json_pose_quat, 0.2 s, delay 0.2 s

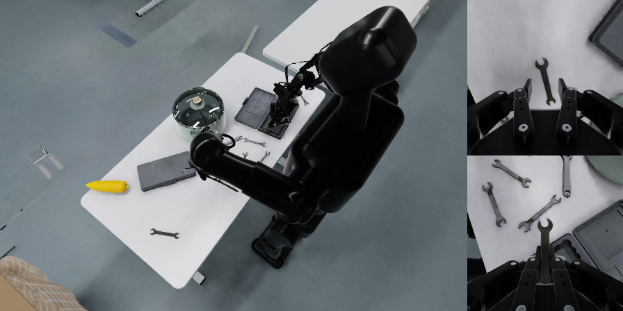R 333 -185 71, 18 50 -85, 94 -34 0, 12. L 360 154 77, 6 -10 -99, 100 5 5, 43. Camera -53 507 1113, 34 -37 -86, -75 -66 -1
{"right": {"position": [0.333, -0.185, 0.071], "rotation": [0.160, -0.785, -0.554, -0.227], "gripper": 0.012}, "left": {"position": [0.360, 0.154, 0.077], "rotation": [0.055, 0.689, 0.722, -0.016], "gripper": 0.043}}

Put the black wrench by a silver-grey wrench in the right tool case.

{"right": {"position": [0.347, -0.238, 0.071], "rotation": [0.154, -0.795, -0.541, -0.228], "gripper": 0.000}, "left": {"position": [0.365, 0.126, 0.064], "rotation": [0.054, 0.637, 0.768, -0.034], "gripper": 0.044}}
